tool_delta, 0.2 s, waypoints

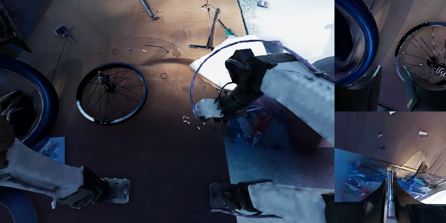R 198 489 186, -19 98 -7, -30 1 95, 8. L -417 306 318, -23 87 44, 89 1 46, 35. Camera 559, -1 92 39, 100 1 0

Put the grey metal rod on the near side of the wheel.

R539508503500500499492 L500500500500501500501
